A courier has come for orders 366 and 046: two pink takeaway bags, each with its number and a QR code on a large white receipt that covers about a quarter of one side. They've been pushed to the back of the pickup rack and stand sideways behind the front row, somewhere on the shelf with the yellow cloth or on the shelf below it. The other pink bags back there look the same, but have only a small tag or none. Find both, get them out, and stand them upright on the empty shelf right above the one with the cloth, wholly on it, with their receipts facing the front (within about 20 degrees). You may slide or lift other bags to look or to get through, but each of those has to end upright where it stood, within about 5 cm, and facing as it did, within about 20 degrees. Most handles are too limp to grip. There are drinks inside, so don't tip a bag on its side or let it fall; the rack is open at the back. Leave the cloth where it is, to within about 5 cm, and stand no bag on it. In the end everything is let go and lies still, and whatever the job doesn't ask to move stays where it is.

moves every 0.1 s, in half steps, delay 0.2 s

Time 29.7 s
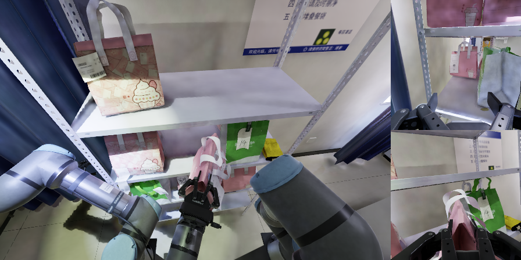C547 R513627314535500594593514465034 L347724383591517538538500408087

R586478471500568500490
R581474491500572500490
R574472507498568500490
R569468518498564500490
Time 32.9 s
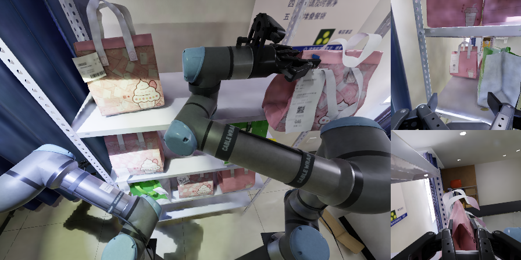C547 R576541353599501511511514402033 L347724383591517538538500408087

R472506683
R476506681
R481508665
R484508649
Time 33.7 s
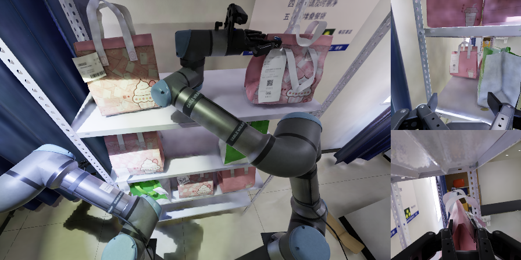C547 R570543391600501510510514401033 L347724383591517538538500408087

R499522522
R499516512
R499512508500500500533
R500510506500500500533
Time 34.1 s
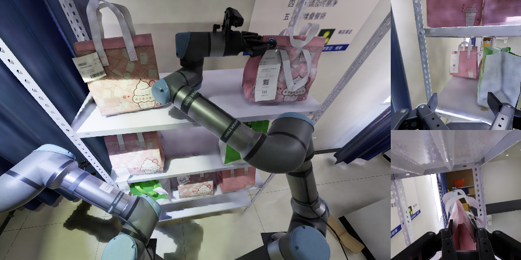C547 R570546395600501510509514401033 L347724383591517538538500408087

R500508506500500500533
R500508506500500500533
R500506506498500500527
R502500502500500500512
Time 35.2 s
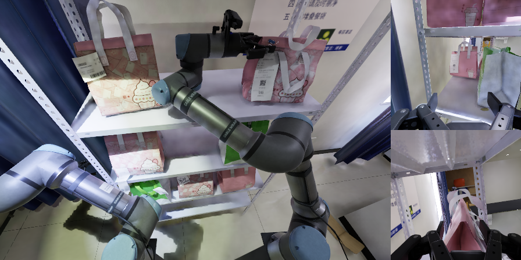C547 R569547396599501510510514401066 L347724383591517538538500408087

R414496494502468494500
R402494494505462492500
R390488497511454489500
R382480498517448487500
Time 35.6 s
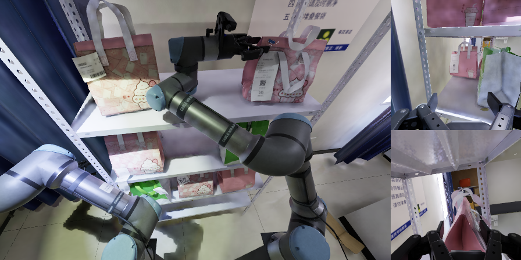C547 R561547396598499520520514403066 L347724383591517538538500408087

R370472502523436483500
R362466503529428480500
R354462503531420478500
R348460502534416476500
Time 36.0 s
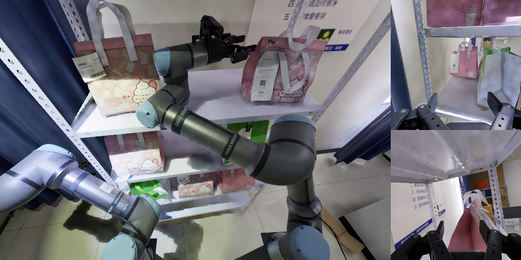C547 R546544396590490542543519412066 L347724383591517538538500408087

R350464498530416476500
R352468495527418478500
R364476489521424479500
R375480486517428479500
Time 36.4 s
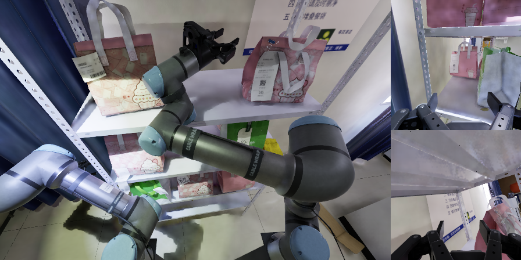C547 R528538396569474567572524435066 L347724383591517538538500408087

R385486483513434481500
R395488481511440483500
R403492480509444483500
R407494478507446484500
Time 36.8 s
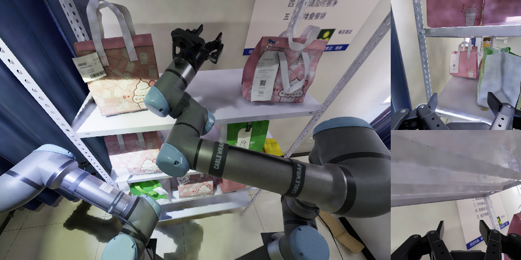C547 R513535395545463582589521461066 L347724383591517538538500408087

R411494476507446484500
R413494474505446484500
R416492473505446484474
R416492471505444484474
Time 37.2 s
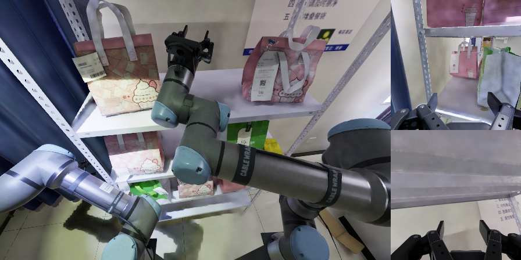C547 R501535392523458588597516483066 L347724383591517538538500408087

R412494468503440484474
R410494466503438484490
R402494464501430482487
R396494461499424482500
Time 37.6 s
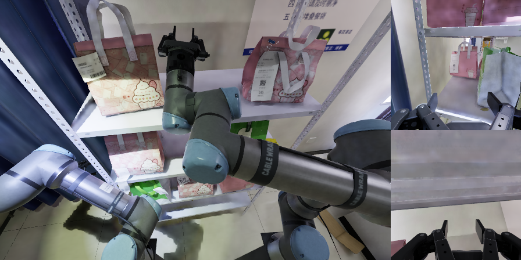C547 R491534389499455589599509506039 L347724383591517538538500408087

R390496459495418482500
R387500457491412481500
R391504457487416483500
R398506459485420485500
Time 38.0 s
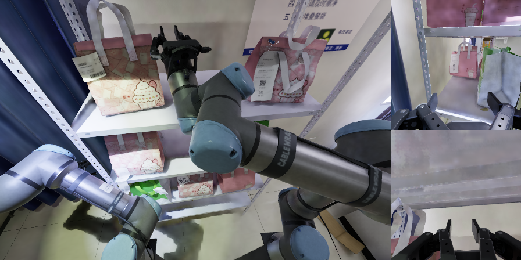C547 R478532385467456584593502537040 L347724383591517538538500408087

R414508462485430487500
R430508467485440489500
R448506475489456491500
R463506482490468493500
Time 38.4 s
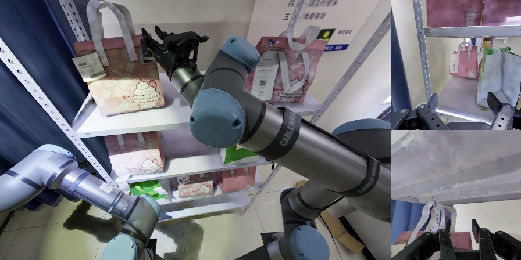C547 R466532380440463571576500565040 L347724383591517538538500408087

R477504488494480496500
R486502493496488498500
R492502495498494500500
R496500498
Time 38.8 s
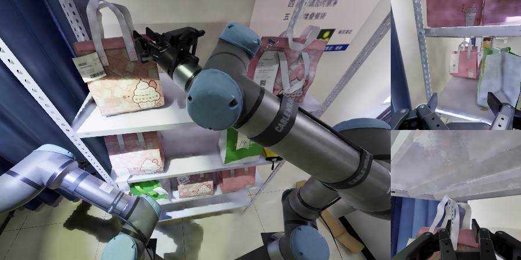C547 R462533378430467564567500574040 L347724383591517538538500408087

hold
hold
hold
R496496504
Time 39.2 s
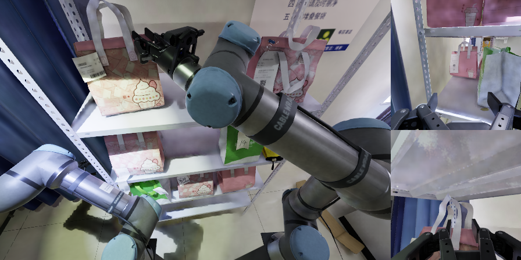C547 R461533378430467563566501575040 L347724383591517538538500408087

R489492509500498500500
R477484523500494500500
R466476534500492500500
R455474543500490500500
R449474549500490498500
R445480551500492498500
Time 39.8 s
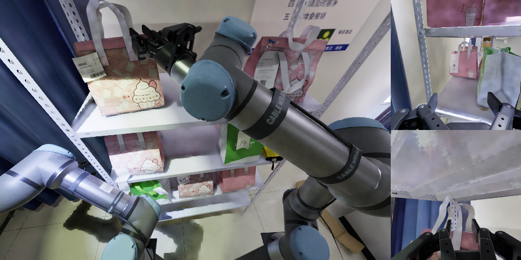C547 R458531381428467561565501576040 L347724383591517538538500408087

R443486550
R443492548
R445498547
R454500537
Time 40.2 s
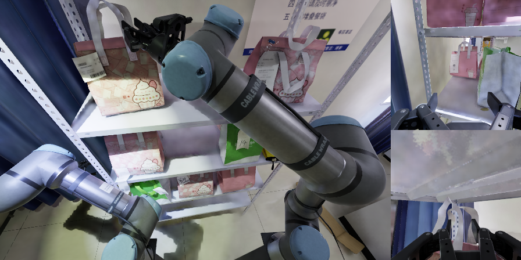C547 R452528386426467559562501578040 L347724383591517538538500408087

R464502530
R477502521500500500460
R485502513500500500460
R492502507500500500460
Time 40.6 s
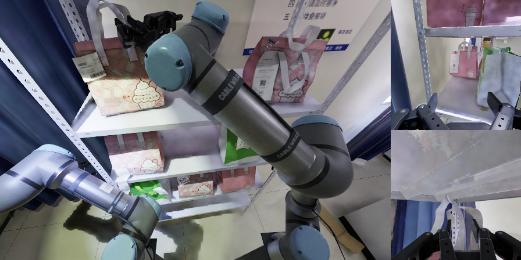C547 R447528391426467559562501578040 L347724383591517538538500408087

R496502504
R498502502500500500473
R500502500500500500488
R500502500500500500492
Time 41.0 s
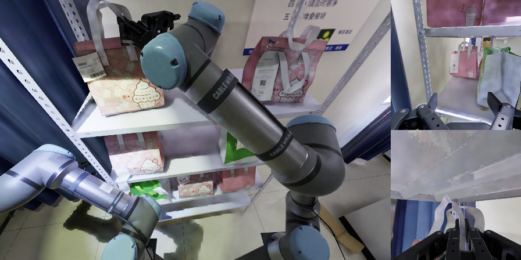C547 R445528392426467559562501578011 L347724383591517538538500408087

R500502500500500500492
R500498500500500500492
R500494500
R500488500
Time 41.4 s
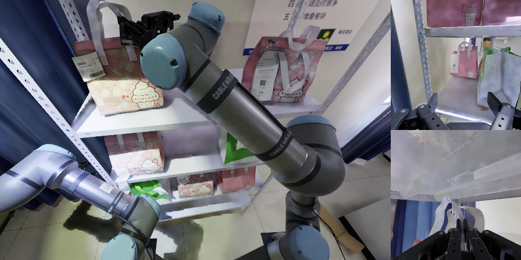C547 R445528392426467559562501578008 L347724383591517538538500408087

R500484500
R500486500
R500490500
R500494500
hold
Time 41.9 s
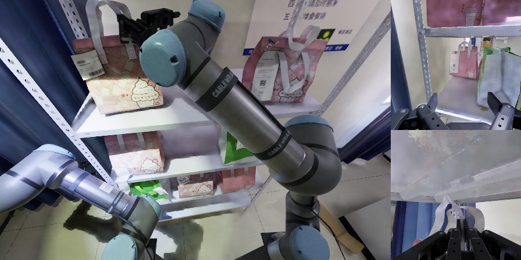C547 R445526392426467559562501578008 L347724383591517538538500408087

hold
hold
hold
hold
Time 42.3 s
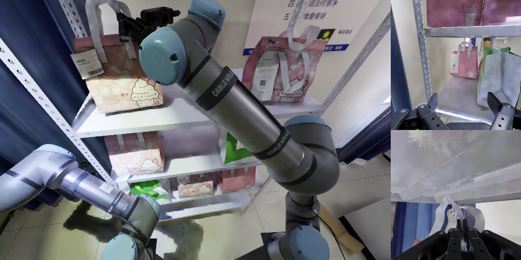C547 R445526392426467559562501578007 L347724383591517538538500408087

R506500494
R513500491
R530498474
R549494461
R560494438
R567494420502502502493
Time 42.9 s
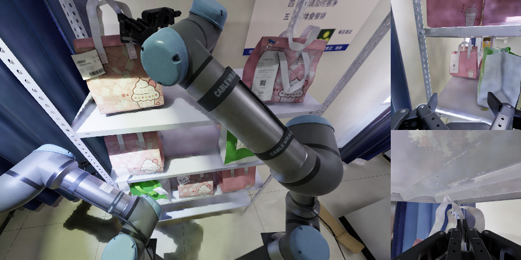C547 R447526390426467559562501579007 L347724383591517538538500408087

R566492402
R565490390
R564488378500502500493
R563488368500502498493
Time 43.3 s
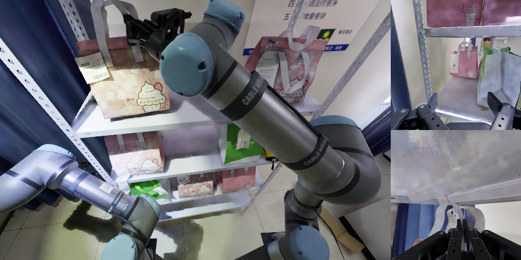C547 R455525380426467559562501578007 L347724383591517538538500408087

R563488358500502496493
R566490348500500494493
R568492344
R572494342498496496493
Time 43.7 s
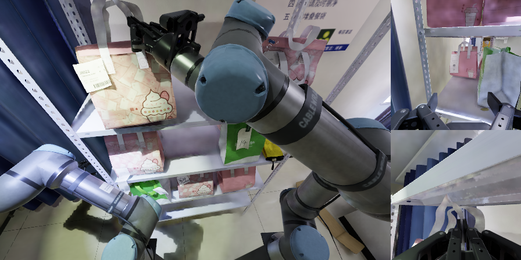C547 R462524364427467559563500578007 L347724383591517538538500408087

R574498346
R576500353498494500493
R570516370500494500493
R567528386500494502493
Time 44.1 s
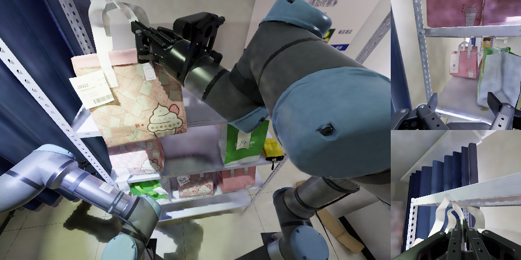C547 R470523345425469559562499579007 L347724383591517538538500408087

R562556406500494502493
R559580422500494502493
R558616440
R557646456
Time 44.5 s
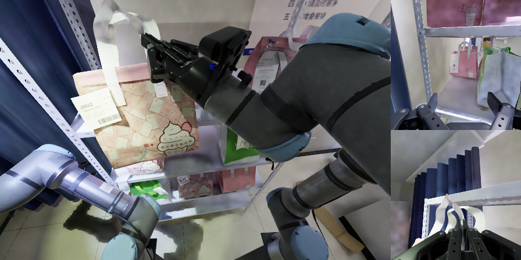C547 R478527332424468557560500580007 L347724383591517538538500408087

R558674472
R557692486
R554702497
R554708505
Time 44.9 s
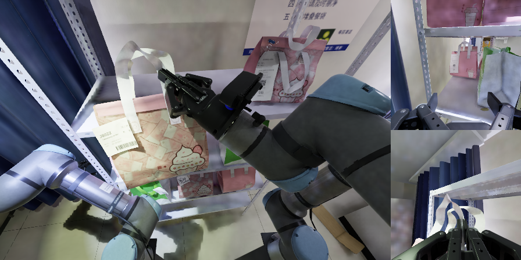C547 R485544326423468556559500581007 L347724383591517538538500408087

R553712513500502500493
R553712517500504500493
R554712526500506500493
R554712530500508500493
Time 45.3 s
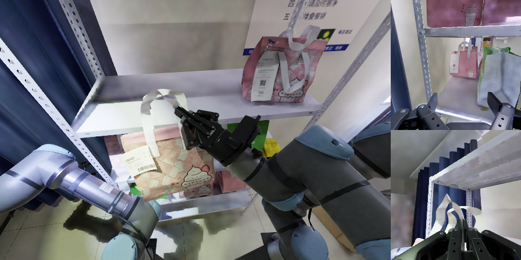C547 R491569327423468556559500581007 L347724383591517538538500408087

R554704536500508500493
R553694542500508500493
R551672547502508500493
R549652549502508502493
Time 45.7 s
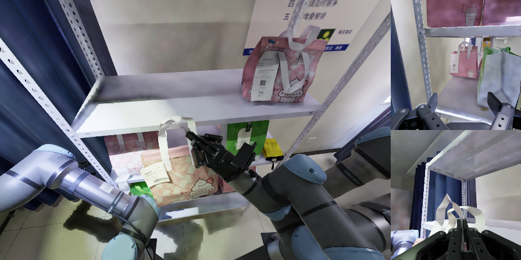C547 R497594331425468558561500579007 L347724383591517538538500408087

R542622557502508502493
R538596561500508502493
R533568576500508500494
R530548590500508500494
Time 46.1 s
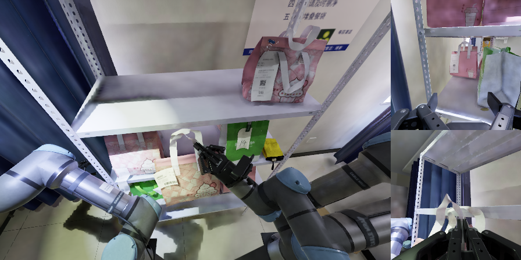C547 R502611337427467560564500577007 L347724383591517538538500408087

R526532602500508500494
R521522612500510500494
R515514617500508500494
R510508619500508500494
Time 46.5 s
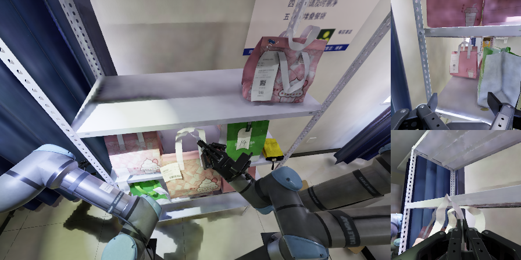C547 R505617346429467563566500575007 L347724383591517538538500408087

R506506621500508500494
R504506623500506500494
R500504620498506502494
R498504618
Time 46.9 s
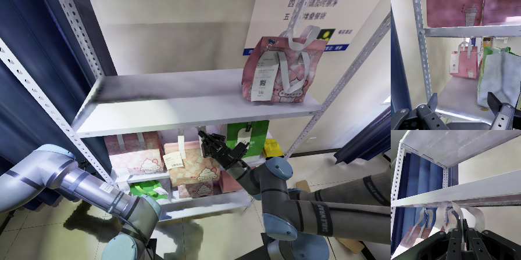C547 R506618360431467565569499572007 L347724383591517538538500408087

R497508602
R496512588
R498516564
R499518544
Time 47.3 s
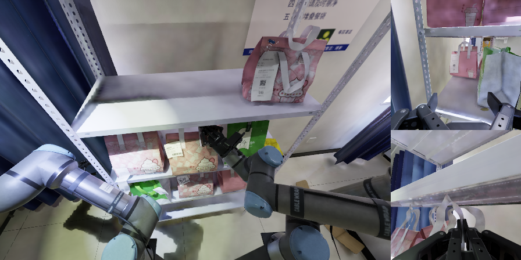C547 R506619376433468567570500571007 L347724383591517538538500408087

R500514526
R501510514
R500506506500502500522
R500502504500502500522
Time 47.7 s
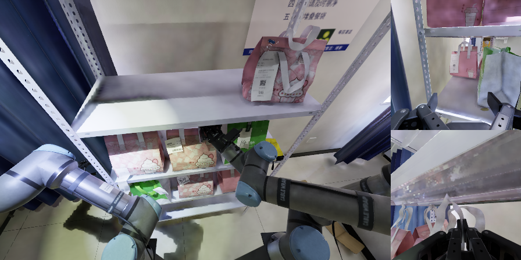C547 R506621381433468567571501571007 L347724383591517538538500408087

R500500502500502500522
R500500500500502500522
R500500498500500500512
hold
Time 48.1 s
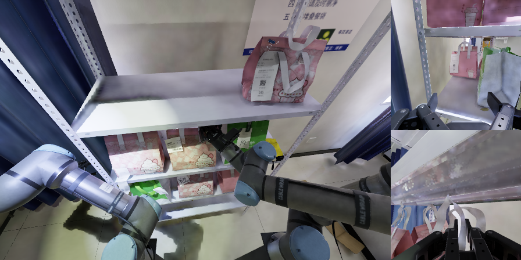C547 R506621381434468567571501570029 L347724383591517538538500408087

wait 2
R505500490
R511498485500502500500
R526498464500506500500
R538500446502510500500
R545502427502510498500
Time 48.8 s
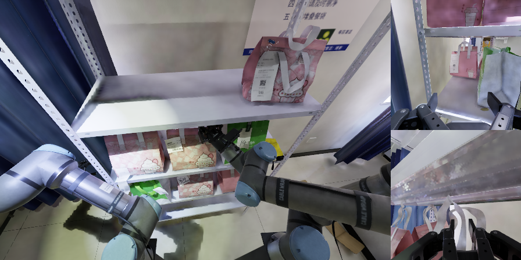C547 R506621380434468568571501570028 L347724383591517538538500408087

R548504413502510498500
R540512408500508498500
R532520408
R516546411494500498500
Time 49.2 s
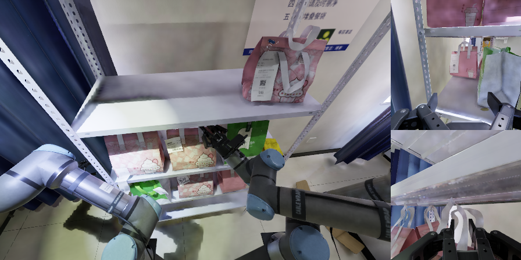C547 R511621371436467570574500567028 L347724383591517538538500408087

R503568416490498495500
R487606417482494493500
R475634418479492491500
R467660422475492488500
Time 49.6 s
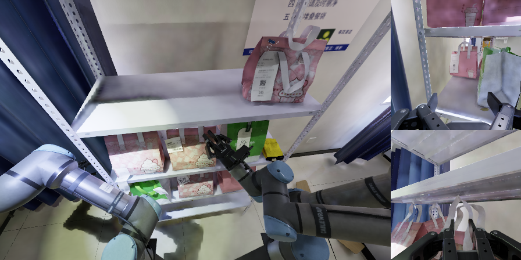C547 R513627360436470571574501567028 L347724383591517538538500408087

R463676423473490488500
R464688430471492486500
R464696436471492486500
R470700444471492484500
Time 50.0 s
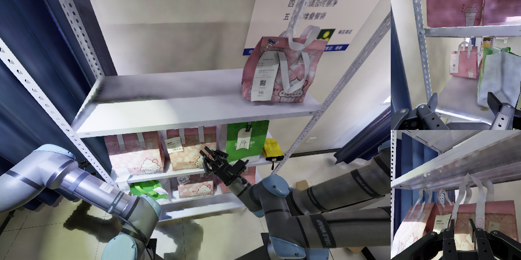C547 R509646351432481571571505570028 L347724383591517538538500408087

R473704450471494484500
R482706461471494482540
R490708469471496482540
R501706488475496480540
